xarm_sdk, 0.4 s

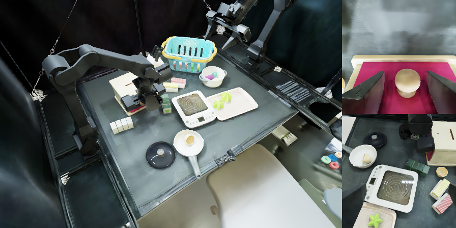R -17 -108 293, -5 75 -66, 100 6 -1, 86. L 71 187 57, 34 0 -94, -3 100 -1, 44. Camera -474 402 683, 52 -35 -78, -56 -83 0
right.set_servo_cartesian([-16.7, -107.8, 293.5, -179.3, -48.6, 92.9])
right.set_gripper_position(850)
left.set_servo_cartesian([70.9, 186.6, 57.1, -179.6, 20.0, -178.3])
left.set_gripper_position(432)

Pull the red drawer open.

left.set_servo_cartesian([70.9, 186.3, 57.0, -179.8, 20.2, -178.6])
left.set_gripper_position(128)
